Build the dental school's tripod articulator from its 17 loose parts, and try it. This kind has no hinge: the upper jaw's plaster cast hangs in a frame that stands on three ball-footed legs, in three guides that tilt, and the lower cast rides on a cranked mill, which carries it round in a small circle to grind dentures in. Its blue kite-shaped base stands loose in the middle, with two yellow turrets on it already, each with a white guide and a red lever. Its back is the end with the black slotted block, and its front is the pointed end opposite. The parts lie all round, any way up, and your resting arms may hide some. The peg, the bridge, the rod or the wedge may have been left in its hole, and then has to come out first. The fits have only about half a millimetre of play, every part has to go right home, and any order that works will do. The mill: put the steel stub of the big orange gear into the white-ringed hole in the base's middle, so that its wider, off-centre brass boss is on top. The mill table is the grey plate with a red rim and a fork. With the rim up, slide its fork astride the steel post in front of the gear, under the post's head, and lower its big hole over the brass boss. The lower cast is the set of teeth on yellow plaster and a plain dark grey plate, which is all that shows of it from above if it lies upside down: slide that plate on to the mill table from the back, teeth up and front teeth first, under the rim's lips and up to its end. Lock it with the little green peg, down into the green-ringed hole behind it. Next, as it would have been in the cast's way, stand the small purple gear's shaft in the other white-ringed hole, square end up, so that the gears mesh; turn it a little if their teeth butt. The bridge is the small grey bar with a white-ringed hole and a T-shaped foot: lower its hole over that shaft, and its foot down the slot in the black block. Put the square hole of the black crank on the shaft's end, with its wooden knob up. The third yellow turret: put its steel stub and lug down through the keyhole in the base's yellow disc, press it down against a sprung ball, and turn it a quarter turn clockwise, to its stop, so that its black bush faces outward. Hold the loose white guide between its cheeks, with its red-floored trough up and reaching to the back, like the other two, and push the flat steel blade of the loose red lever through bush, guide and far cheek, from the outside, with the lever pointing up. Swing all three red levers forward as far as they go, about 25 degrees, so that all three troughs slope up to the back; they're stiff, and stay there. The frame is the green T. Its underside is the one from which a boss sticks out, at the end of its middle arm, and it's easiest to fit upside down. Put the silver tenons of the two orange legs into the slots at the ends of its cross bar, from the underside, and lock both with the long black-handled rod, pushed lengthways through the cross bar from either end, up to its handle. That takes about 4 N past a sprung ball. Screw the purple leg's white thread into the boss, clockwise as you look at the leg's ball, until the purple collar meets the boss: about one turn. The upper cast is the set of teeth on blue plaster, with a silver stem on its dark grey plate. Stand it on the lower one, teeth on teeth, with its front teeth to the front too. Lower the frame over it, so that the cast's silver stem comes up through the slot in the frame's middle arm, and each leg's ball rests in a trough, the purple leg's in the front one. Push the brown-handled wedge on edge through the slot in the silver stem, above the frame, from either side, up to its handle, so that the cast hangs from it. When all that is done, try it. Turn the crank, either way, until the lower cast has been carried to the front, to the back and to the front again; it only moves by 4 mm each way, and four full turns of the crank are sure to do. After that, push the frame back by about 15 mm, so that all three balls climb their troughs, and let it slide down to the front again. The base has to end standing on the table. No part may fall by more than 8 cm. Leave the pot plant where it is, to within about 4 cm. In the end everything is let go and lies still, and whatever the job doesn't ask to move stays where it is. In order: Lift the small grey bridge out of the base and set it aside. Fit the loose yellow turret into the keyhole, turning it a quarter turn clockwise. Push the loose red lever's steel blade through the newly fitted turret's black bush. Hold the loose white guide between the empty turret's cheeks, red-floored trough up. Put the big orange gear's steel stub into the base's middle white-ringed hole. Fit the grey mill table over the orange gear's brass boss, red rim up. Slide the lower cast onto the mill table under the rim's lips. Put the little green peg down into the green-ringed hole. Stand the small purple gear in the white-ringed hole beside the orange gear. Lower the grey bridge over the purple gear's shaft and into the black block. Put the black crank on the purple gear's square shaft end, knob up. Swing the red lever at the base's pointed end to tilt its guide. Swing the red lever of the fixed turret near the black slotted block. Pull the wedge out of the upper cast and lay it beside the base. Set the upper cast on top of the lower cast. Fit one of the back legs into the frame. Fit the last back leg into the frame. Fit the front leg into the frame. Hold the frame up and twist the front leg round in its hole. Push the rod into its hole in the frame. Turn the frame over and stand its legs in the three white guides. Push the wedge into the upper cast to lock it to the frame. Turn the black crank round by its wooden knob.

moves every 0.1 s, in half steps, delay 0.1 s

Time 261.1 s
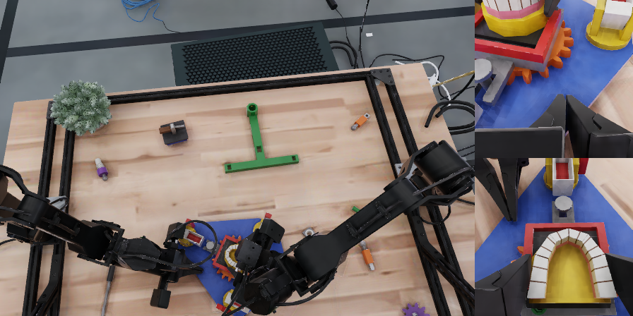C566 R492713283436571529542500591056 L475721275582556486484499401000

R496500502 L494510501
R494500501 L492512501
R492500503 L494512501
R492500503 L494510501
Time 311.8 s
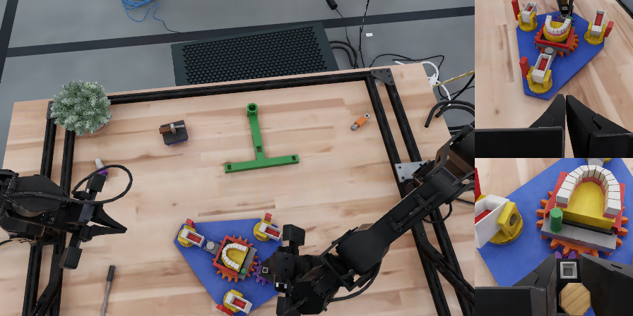C566 R508713274430570510514500599018 L439686291579560488486499401000

R498506498
R498506498
R500508500
R500506500
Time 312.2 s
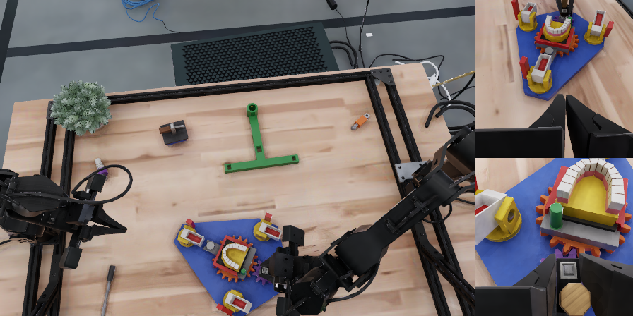C566 R508714274430570510514500599018 L439686291579560488486499401000

R500504500
R500500500
hold
hold
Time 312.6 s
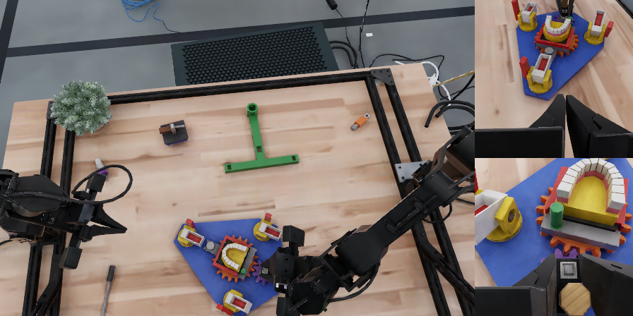C566 R508714274429570510514500599018 L439686291579560488486499401000

hold
hold
R500502500500500500514
R500502500500500500510
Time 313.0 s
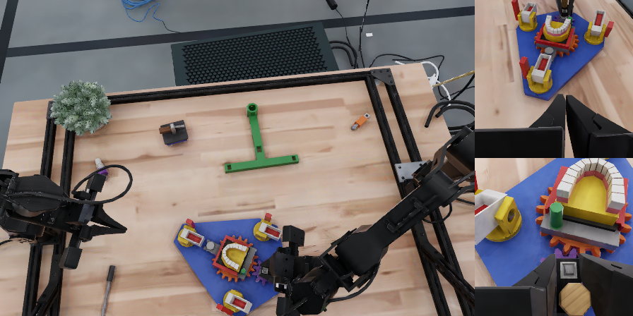C566 R508714274429570510514500599018 L439686291579560488486499401000

R500500500500500500508
R500498498
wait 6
R506494501 L502498500497496506533
R512488499 L504496502495492510533
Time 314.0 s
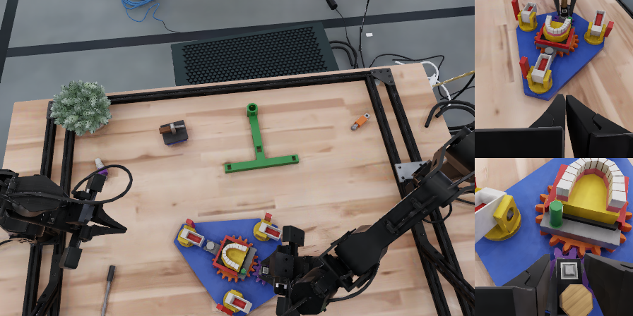C566 R508714274429570510514500599027 L439685291579560488486499401004

R524476496 L512490505488484519525
R535468495 L515490508481476526506
R546456501 L525488509476468534500
R552450505500498500500 L531490509474462540500
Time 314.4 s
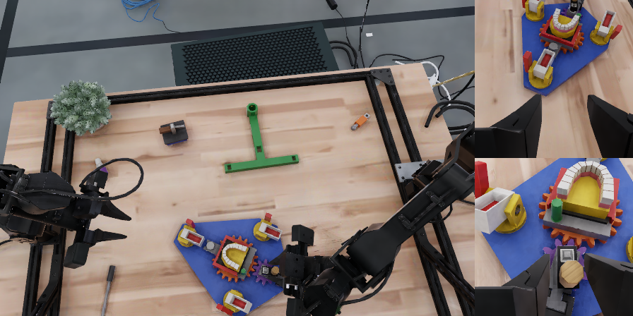C566 R513709273429570510514500599027 L442683291571569491499488401032

R554440528498492498500 L539494512474456542500
R551434547496488498500 L541502512476454542500
R559434570496480500500 L545506513480454540500
R570438585496472502500 L547510513482452540500
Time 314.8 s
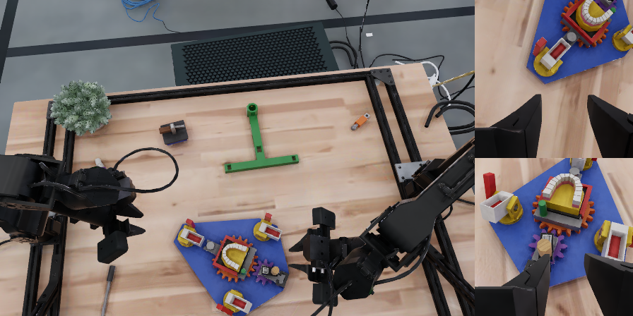C566 R524696280429570504508502600027 L450683294550586496534476409032

R585452591497466508500 L549520515484450539500
R596462586497462514500 L551526515486450539500
R592484566502464518500 L549534515488448539500
R582496546504468522500 L549538515490448537500
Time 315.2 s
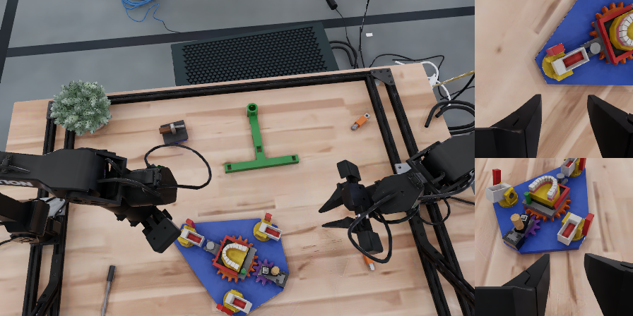C566 R541686297426566485484504599027 L460688297525597499568482429032

R558506526504476519500 L541540516495454534500
R537508516503484514500 L533540513497462528500
R516502504501492508500 L521530510500474520500
R504502500 L513520507501482514500
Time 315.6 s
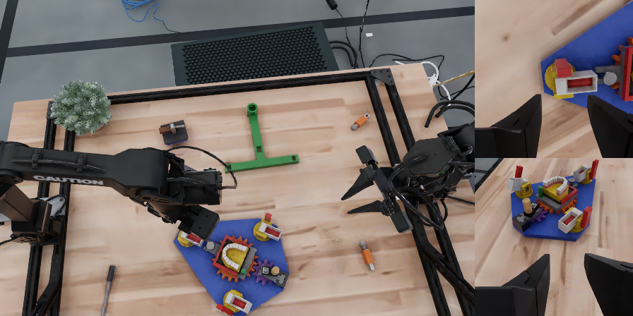C566 R552686302422556474469500595027 L467696300504600500589497454032

L506510505499490506500
L502504500
hold
hold
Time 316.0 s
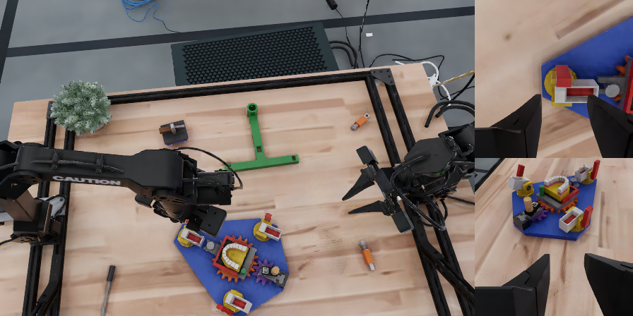C566 R552686302421556474468500595027 L468698301499600500591501459032

hold
L500506500
L500510500
L502522500
L502532500
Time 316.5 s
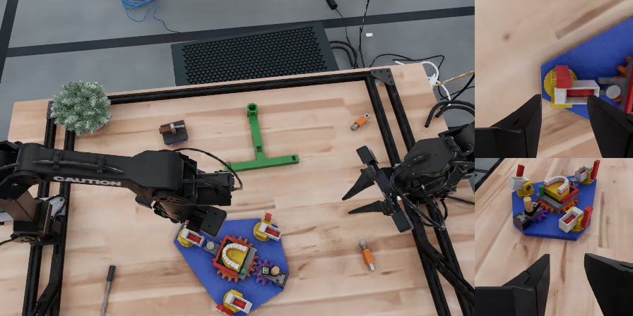C566 R552686302421556474468500595027 L468699301500600500591501459032

L502536500
L502532500
L500528500
L500520500
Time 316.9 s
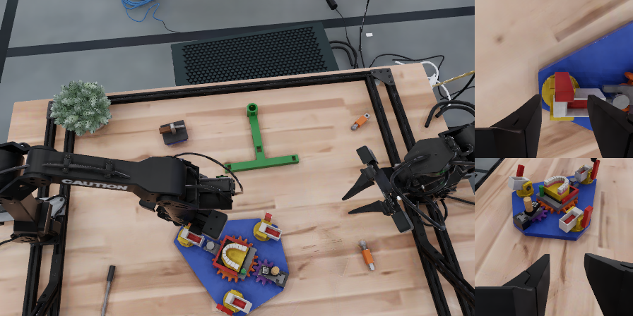C566 R552686302421556474468500595027 L469705301500600500591500459032

L500516500
L500512500
L498514500
L500512500
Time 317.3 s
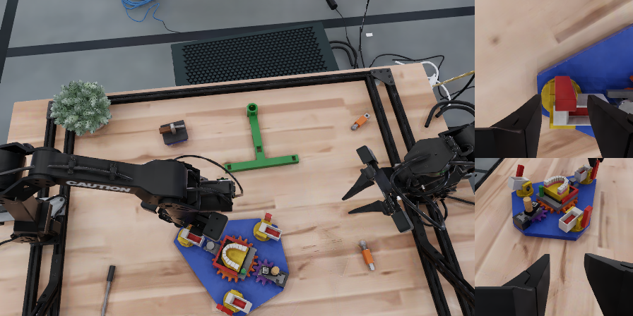C566 R552686302421556474468500595027 L469708301500600500591500459032

L500510500
L500510500
L500510500
L500508500
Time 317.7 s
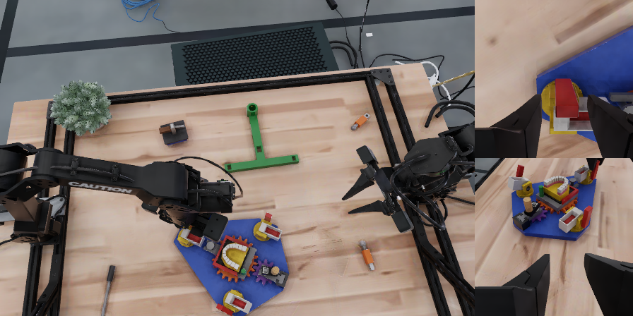C566 R552686302421556474468500595027 L469710301500600500591500459032

L500504500500500498475
L500502500500500498475
L498502500500500500485
L500498500500500500493
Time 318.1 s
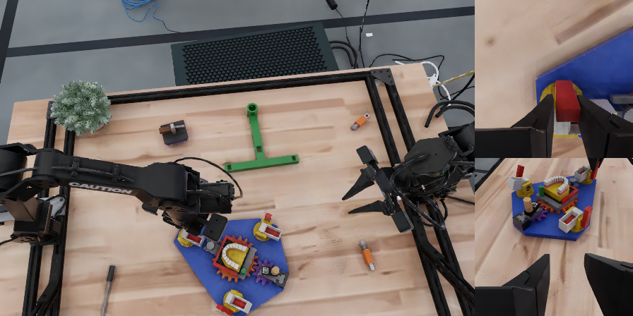C566 R552686302421556474468500595027 L469711301500600500591500459015

L500500500500500500493
L502500500500500500493
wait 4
L498500502493500487490
L496500502488500475490
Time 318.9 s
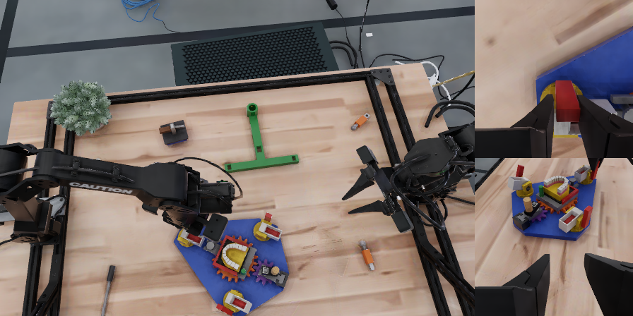C566 R552686302421556474468500595027 L469711301501600500591499460015

L492502503485500468490
L492502503485500468490
L492502503485500468490
L494502503485500468490
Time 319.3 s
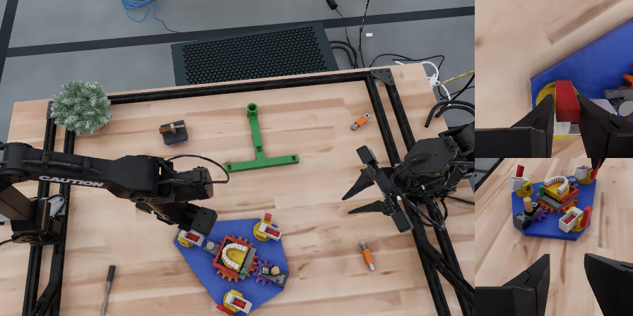C566 R552686302421556474468500595027 L468711301522597490589476461015

L494502501485500468490
L494502501485500468490
L494502501492500483490
L498500502497500494490
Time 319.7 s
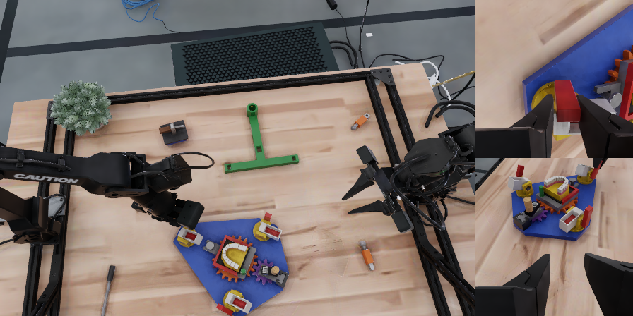C566 R552686302421556474468500595027 L467711302542589481581454465016

hold
hold
hold
hold
L500500500500500500514
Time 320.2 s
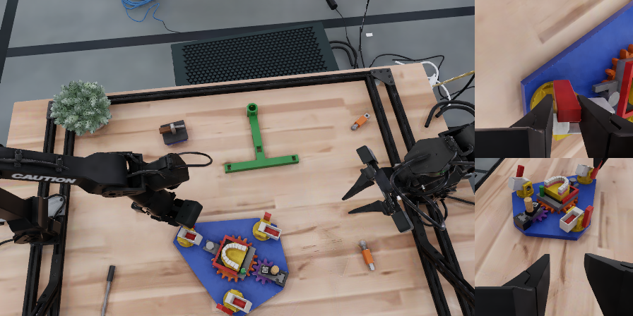C566 R552686302421556474468500595027 L466711302543588480581453465016

L500500500500500500509
L500502502502498500506
hold
hold
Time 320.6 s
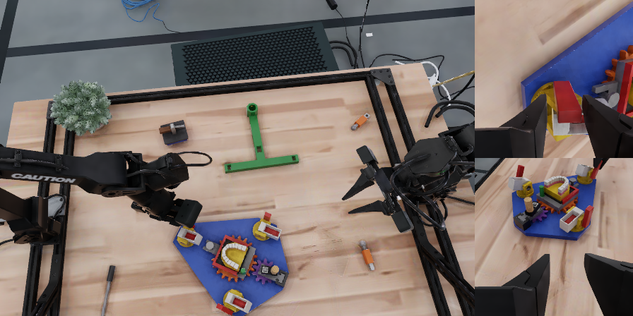C566 R552686302421556474468500595027 L466711302543588481581453465024

hold
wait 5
R496498502498504496500 L498492502
R490496503497510490500 L494486503
R475490506494520481500 L486474503500502500500
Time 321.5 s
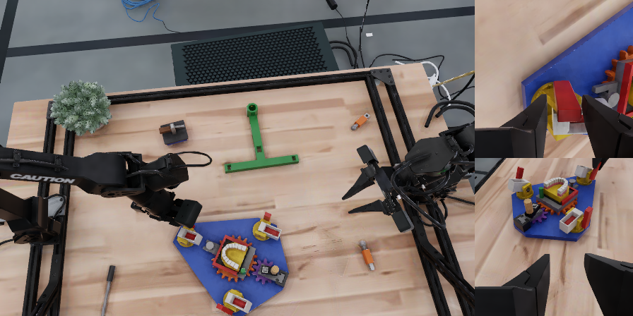C566 R551685302421556475470501595027 L466711302543588481581453465024

R461490508493528473500 L481466504502504498500
R437496506493542465500 L476456500509512493500
R419506504494552459500 L471452493513520489500
R406524499498558464500 L465456486524530484500
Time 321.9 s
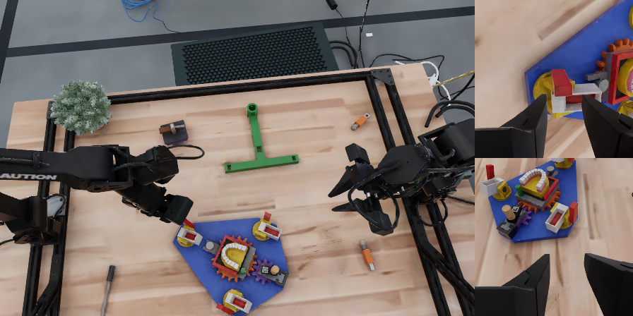C566 R541685303431572490494509599027 L462703302545587482578451460024

R400538496501558466500 L466460480528538479500
R414546491507548475500 L464464476535542475500
R428548493506540482500 L462466476537544474500
R454540493507526489500 L462472476539544472500
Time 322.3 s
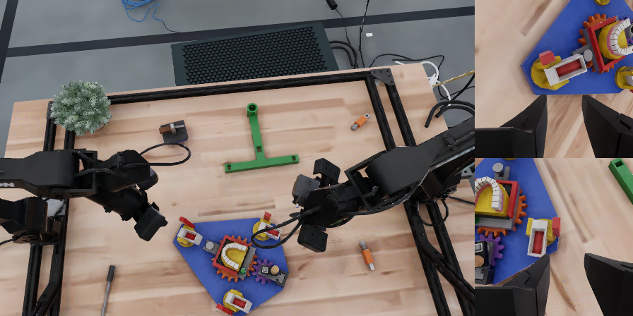C566 R523694302449585514532504595027 L455694298554583486555452432024

R470526497505518492500 L462474480539544472500
R486512499502508496500 L462478482539542472500
R494506499 L463480484539540472500
L463484484541540472500
